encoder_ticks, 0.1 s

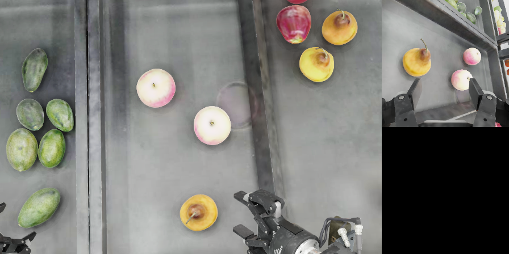R joints 9 -20 22 95 -28 -17 -2, 274 -24 167, 52 62 -59, 74 2 68, 70. L joints -5 50 -33 -58 -48 -18 31, 261 398 110, 49 -42 -77, 65 76 0, 80. Camera 110 63 1274, 28 0 -96, 1 -100 0
2150,1815,2298,3124,1735,1856,2023,70,1995,2618,1671,1390,1496,1841,2395,80

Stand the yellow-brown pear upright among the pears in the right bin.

2124,1853,2329,3120,1803,1836,2012,70,1994,2618,1672,1388,1495,1842,2394,80
